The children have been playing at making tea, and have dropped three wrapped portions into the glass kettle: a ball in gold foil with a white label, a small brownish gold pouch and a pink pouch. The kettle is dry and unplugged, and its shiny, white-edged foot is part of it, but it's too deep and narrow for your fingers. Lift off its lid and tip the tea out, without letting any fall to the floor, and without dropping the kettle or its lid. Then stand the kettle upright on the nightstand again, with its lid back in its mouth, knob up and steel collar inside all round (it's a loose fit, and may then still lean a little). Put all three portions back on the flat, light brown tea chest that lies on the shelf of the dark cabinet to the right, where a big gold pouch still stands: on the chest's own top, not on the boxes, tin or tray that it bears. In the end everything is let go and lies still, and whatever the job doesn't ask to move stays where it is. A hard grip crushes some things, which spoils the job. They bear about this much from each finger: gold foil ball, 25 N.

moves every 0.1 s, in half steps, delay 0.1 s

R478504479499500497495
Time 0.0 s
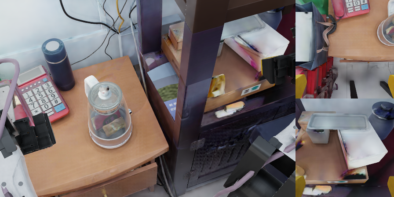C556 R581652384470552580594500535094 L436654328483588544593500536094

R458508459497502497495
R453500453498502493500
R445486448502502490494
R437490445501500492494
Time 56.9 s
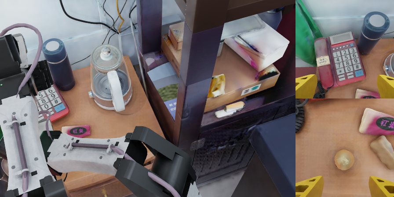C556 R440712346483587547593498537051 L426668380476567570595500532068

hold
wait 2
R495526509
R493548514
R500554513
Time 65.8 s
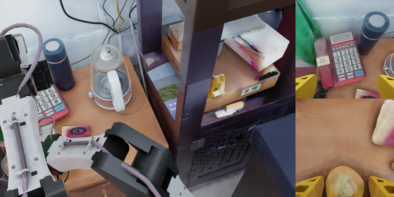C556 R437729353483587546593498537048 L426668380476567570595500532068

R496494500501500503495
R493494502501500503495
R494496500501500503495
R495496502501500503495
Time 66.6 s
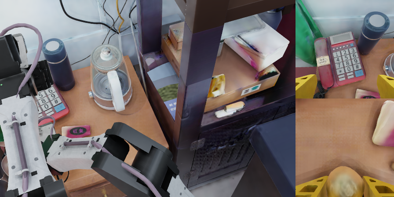C556 R437729353483587547593498537035 L426668380476567570595500532068

R496496500500500500495
R496496500500500500495
R496496500500500500508
R496496500
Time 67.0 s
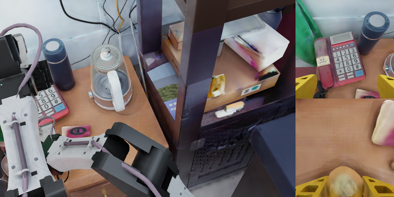C556 R437729353484587546593498537034 L426668380476567570595500532068

R495496502
R496498500
hold
hold
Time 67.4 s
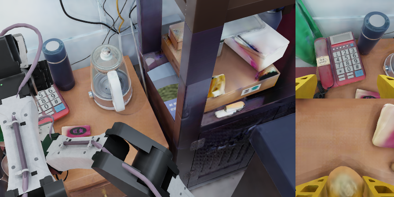C556 R436728353483587547593499537034 L426668380476567570595500532068

R501504498
R503504499
R503504499
R503504499
R502504501
R502504501
R503504499
R501504498
R503504499
R502504501
R502504501
R503504499
hold
R503504499
R503504499
R503504499
hold
R503504499
R503504499
R503504499
R505474493
R507444488
R504436489
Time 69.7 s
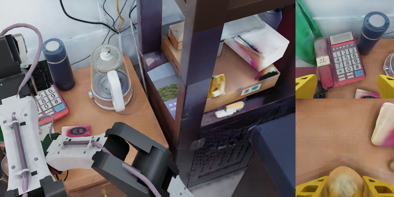C556 R438729353486588545593496537034 L426668380476567570595500532068

R496404492506500513500
R497384490507500515500
R503388486505500515500
R523410485505498515500
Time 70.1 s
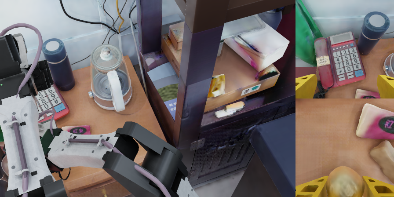C556 R442717351486588546593495537034 L426668380476567570595500532068

R546432485506498513500
R571450481504498508500
R552464487502498505500
R551468489504496506500
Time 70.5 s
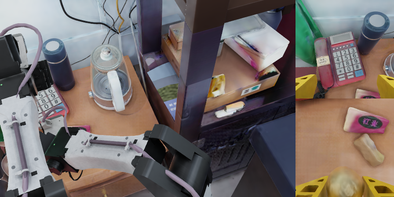C556 R450709347482586547593499537034 L426668380476567570595500532068

R563470491504496506500
R582468492502496505500
R556466497502496507500
R555468495502494507500
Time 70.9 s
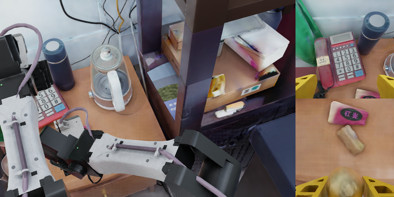C556 R462705346480585549593500537034 L426668380476567570595500532068

R562476487502492507500
R578476484500492506500
R553476490502494507500
R553476490500494506500
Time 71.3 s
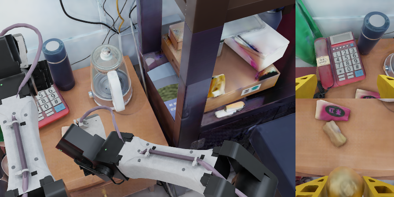C556 R473701345477583551592502539034 L426668380476567570595500532068

R563484485499492504500
R579480482499492504500
R557482485499492504500
R555484484499492502500
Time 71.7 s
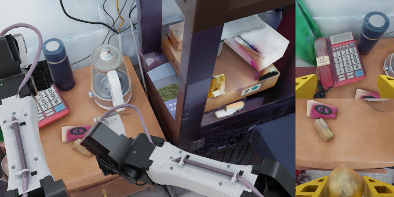C556 R484697343475582552592504539034 L426668380476567570595500532068

R565488481497490501500
R580484480499490502500
R554482486500490504500
R550484486501490503500
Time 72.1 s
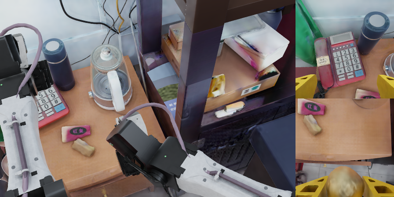C556 R496694342473580553592504539034 L426668380476567570595500532068

R559486485498492499500
R572480484499494502500
R547482488501492503500
R545480489501490503500
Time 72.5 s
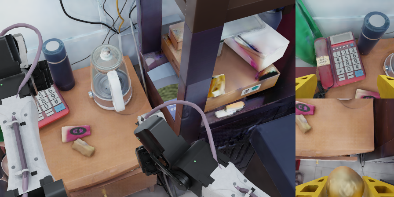C556 R507689341474578556593504537034 L426668380476567570595500532068

R553478490500492500500
R564470494502494501500
R538468495506490502500
R532454501509488503500 L511516493500494500500
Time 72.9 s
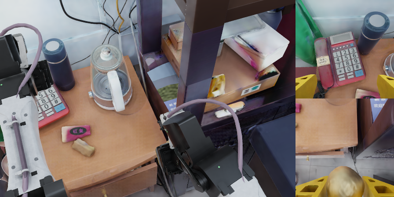C556 R520687341479579557594502533034 L426668380476567570595500532068

R537444503511490504500 L521532484500488500500
R550434508514494503500 L529544474500480500500
R530440505513490505500 L525532479500482500500
R526442510514488503500 L524536477500478500496
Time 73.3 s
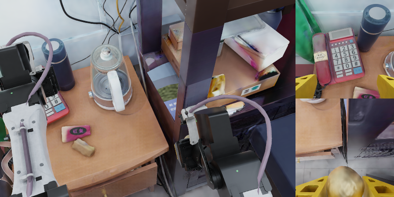C556 R530682342483578561596500527034 L430673377473567569593501536068

R533442514514488503500 L524542475502472501500
R545436521516492504500 L533556469502468501500
R523450517514486503500 L520542475501474498500
R521456525512482502500 L515542471500472500500
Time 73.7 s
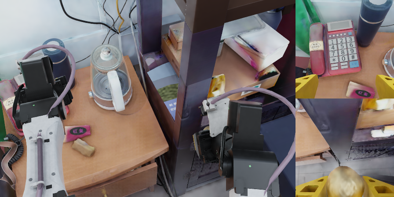C556 R540676345487575565598498522034 L436681374466567566589501545065

R531456533511484504500 L519542473504470501500
R546450543513488505500 L531552467504468501500
R526458533513484505500 L519540473502472501500
R521460540514482503500 L515540471502470501494
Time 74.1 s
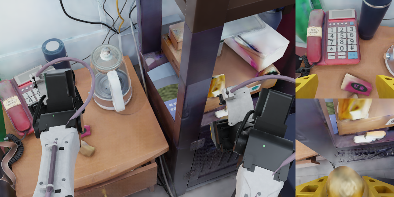C556 R549673349488575565598498520034 L441687371460566563585501553065

R527460548514482503500 L517540470506468502494
R542462560513486505500 L530552466506466502500
R531466550514488503500 L517540472504470501500
R528468551514488503500 L514538473506468502500
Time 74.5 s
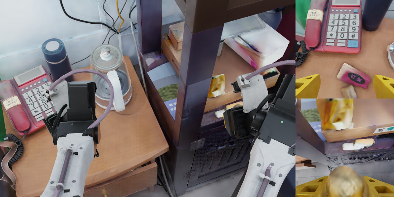C556 R557672357485575564597500523034 L447695366452566558578501563060

R534466557514488503500 L515546471505468504500
R546464571514488503500 L526562465503466503500
R531472554511488504500 L515554471501470503500
R523472560513490505500 L515560471500468504494
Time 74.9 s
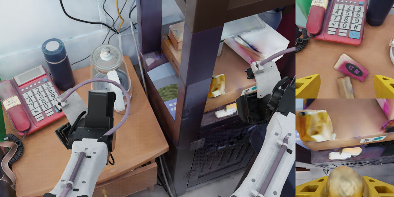C556 R564671365483575564597501524034 L452699363446564555571500570060

R520468572514492503500 L519566466499466504494
R526470584513492505500 L530578460498464506500
R513476558509494505500 L514560469500472504500
R486478561509496505500 L508546473502472505500
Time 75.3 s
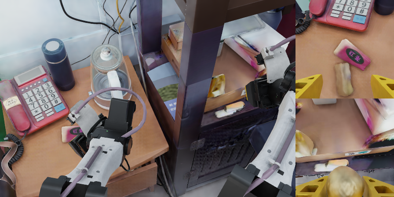C556 R571672375483574565597500525034 L459709359439564547561501579054

R462476573511500504500 L508542473502474505500
R457480588509504505500 L516548474502474507500
R468488563504506508500 L512536485504480506500
R473490562502510507500 L502520494507484505500
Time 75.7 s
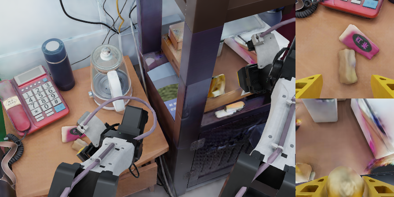C556 R566671386482572567596499527034 L461715354434564540553502584054

R472486571502512505500 L496506500507488505500
R462484586505510504500 L495504502502492505500
R472488564502510505500 L496506500500496506500
R475490557500510504500 L497506503500496506500
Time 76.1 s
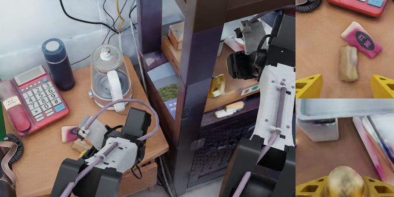C556 R561672397484573567597499523034 L461715354433563539550499586054

R476486559500508504500 L497506503500496506500
R472502553491504501500 L499504504
R475520538484504498500
R482520521484502498500
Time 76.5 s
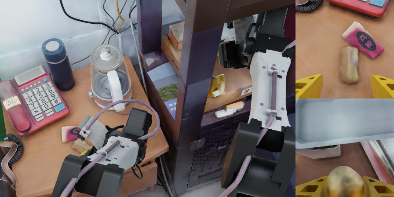C556 R557675404487577562598500521034 L461716354431562538549500587054

R488516515486502497500
R490510511488500498500
R488508510490498498500
R487508512492498499500
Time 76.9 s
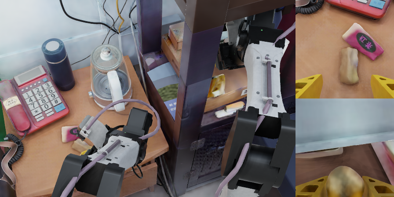C556 R557680404490584554598500520034 L461716354431561538549501587054

R489502513
R490500511496498500500
R490502509493498502500
R490504511491498501500
